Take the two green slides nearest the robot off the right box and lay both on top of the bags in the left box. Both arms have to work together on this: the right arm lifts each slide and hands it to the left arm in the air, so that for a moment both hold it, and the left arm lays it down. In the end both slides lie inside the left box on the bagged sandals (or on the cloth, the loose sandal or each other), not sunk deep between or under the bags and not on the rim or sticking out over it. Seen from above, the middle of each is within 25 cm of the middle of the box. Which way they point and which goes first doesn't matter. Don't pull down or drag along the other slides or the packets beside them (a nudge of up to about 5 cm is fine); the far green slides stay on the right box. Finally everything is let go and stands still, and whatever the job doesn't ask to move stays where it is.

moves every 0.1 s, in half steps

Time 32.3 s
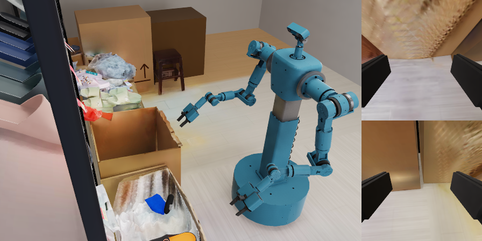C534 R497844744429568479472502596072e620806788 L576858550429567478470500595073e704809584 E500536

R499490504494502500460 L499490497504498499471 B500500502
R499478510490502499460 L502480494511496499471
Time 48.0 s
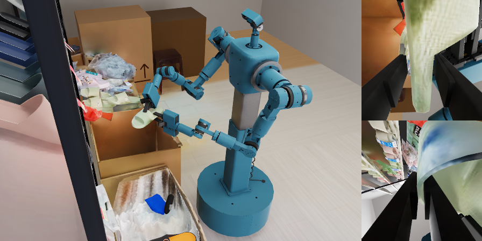C534 R449748633476540412526590534005e514762739 L462759643419497559502400498031e596777588 E500536

L500498500500500500469
L500500500500500500482
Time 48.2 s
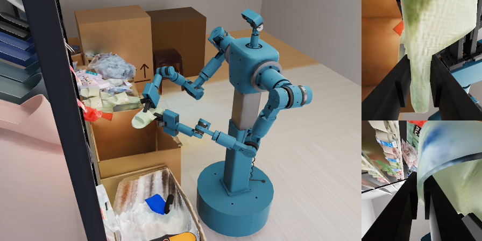C534 R449748633476540412526590534005e514762739 L462759643419497559502400498018e596777588 E500536

L500500500500500500482
L501498503500500500482
hold
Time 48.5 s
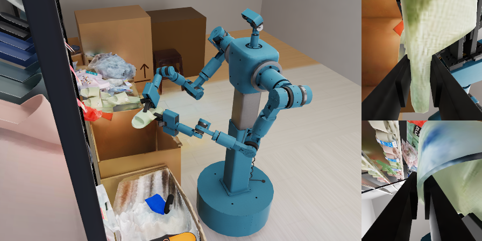C534 R449748633476540412526590534005e514762739 L462759643419497559502400498018e596777588 E500536

hold
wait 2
R500498500500500500519
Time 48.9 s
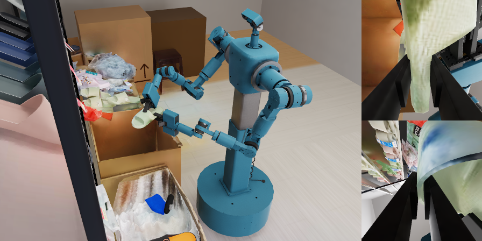C534 R449748633476540412526590534009e514762739 L462759643419497559502400498018e596777588 E500536

R500498500500500500519
R500500500502500501510
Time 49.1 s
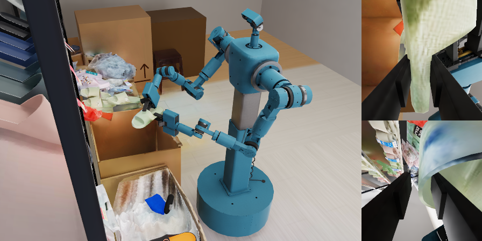C534 R449748633476540412526590534023e514762739 L462759643419497559502400498018e596777588 E500536

hold
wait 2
R505492512
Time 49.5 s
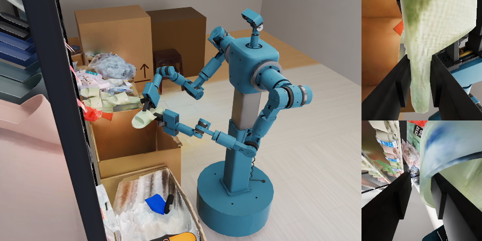C534 R449748633476540412526590534023e514762739 L462759643419497559502400498018e596777588 E500536

R509486526
R511478550 Le493502468
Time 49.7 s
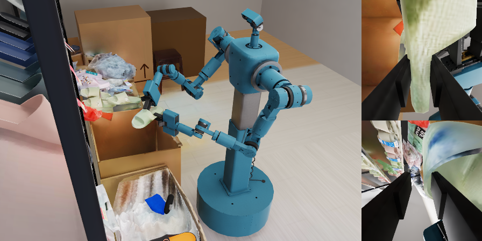C534 R451745637476540412525590534023e514762741 L462759643419497559502400497018e596778587 E500536

R515470570 Le493502462
R502480587497506501509 L499504485497502497490
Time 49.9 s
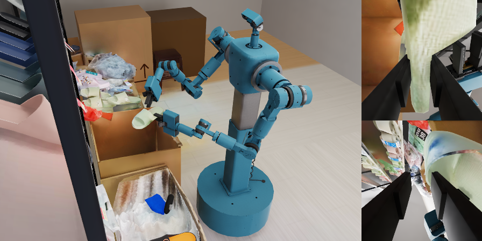C534 R452741645475539411525591533026e514763746 L462760643420499559501400498018e596778584 E500536

R487494599497510503509 L498502468497500495490
R473510605495512503500 L494502439494498492490
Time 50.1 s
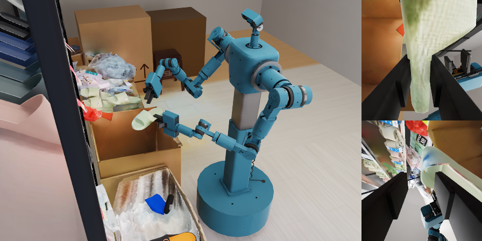C534 R450741656472538412526592531032e516765753 L462761639420502560498400500018e595778582 E500536

R459522607494516504500 L493504416492500487490e483496415
R459526609494516504500 L490506394488500486490e475490387
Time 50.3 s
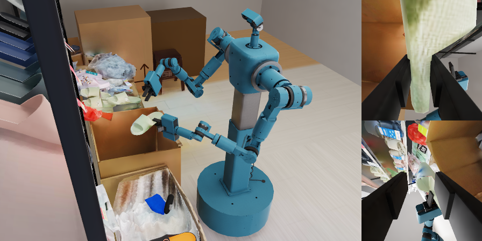C534 R447743664467536413526592528032e519768759 L461761632420506560493400502018e594778576 E500536

R459526607494516504500 L489506383484500484490
R457528608494518504500 L489506377485498482490
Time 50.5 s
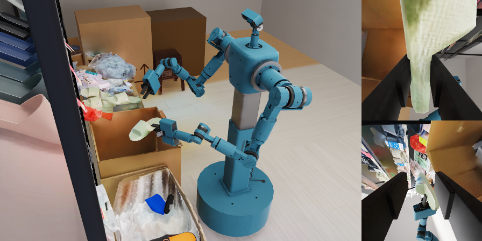C534 R441746679460532414526594523032e524771768 L461763616422517560486402510018e591775563 E500536

R459526607494516504500 L487506378487498483490
R459526609494516504500 L487506378487498483490
